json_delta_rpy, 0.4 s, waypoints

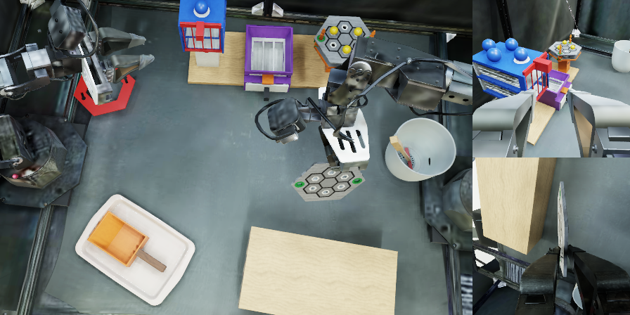R -7 -131 231, -36 -4 -93, 92 17 -36, 4. L 151 214 270, 49 -83 -27, -86 -51 0, 29. Camera -225 24 916, 29 2 -96, 10 -99 1

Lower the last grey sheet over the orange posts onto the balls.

{"right": {"position": {"x": 57.0, "y": -5.2, "z": 8.2}, "rotation": {"roll": 2.4, "pitch": -26.1, "yaw": -10.2}, "grip": 0.00}, "left": {"position": {"x": 0.1, "y": 0.0, "z": 0.2}, "grip": 0.46}}
